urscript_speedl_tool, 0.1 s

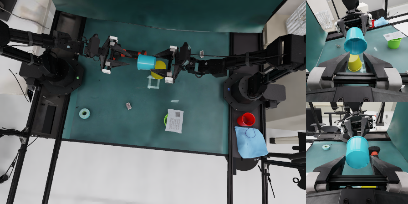R 12 749 346, -98 13 15, 15 -1 99, 57. L -100 746 362, 97 16 -18, -21 21 -95, 30. Camera 949, 1 97 23, 100 -1 0

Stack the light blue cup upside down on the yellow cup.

speedl(in_tool([-0.031, 0.022, -0.017, -0.07, -0.72, -0.02]), a=5) # right
rq_move(195) # right
speedl(in_tool([-0.020, 0.131, 0.019, -0.25, -0.63, 0.54]), a=5) # left
rq_move(104) # left
